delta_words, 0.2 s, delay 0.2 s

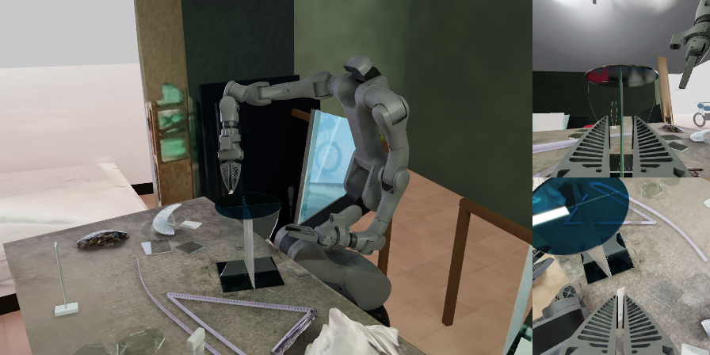R -142 688 1764, 3 92 -40, -99 8 12, 9. L 92 795 1591, -93 -27 -24, -25 1 97, 39. Camera 959, 0 34 94, 100 0 0

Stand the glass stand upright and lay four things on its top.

R right 39 up 66 near 63 tipaway 2 cw 6 tipleft 2 close 3 L right 0 tipaway 0 open 1
